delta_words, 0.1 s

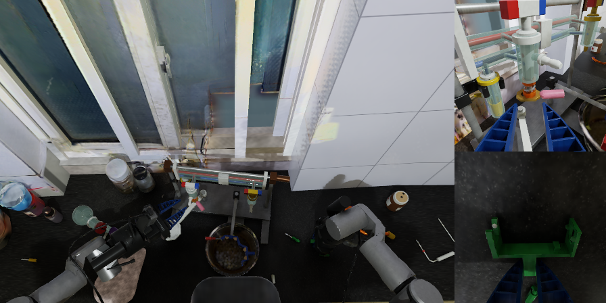R 282 1302 304, -14 99 2, -17 0 -99, 13. L -170 1126 377, 78 15 61, 61 0 -79, 29. Camera 1316, -1 89 45, 100 2 0

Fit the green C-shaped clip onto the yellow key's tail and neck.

R up 12 near 1 close 13 L right 0 open 1
